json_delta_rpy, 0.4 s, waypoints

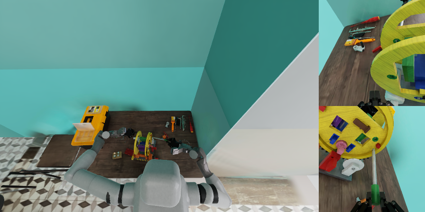R 395 -61 175, 52 78 -34, 71 -16 69, 14. L 475 228 179, 27 -87 -40, -94 -15 -31, 0. Camera -48 -1 1192, 64 1 -77, 0 -100 -1

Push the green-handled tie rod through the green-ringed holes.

{"right": {"position": {"x": 8.8, "y": 11.9, "z": 8.5}, "rotation": {"roll": -1.0, "pitch": -1.8, "yaw": 2.6}, "grip": 0.00}, "left": {"position": {"x": 0.1, "y": -0.1, "z": 0.3}, "rotation": {"roll": 0.1, "pitch": 0.0, "yaw": 0.0}}}
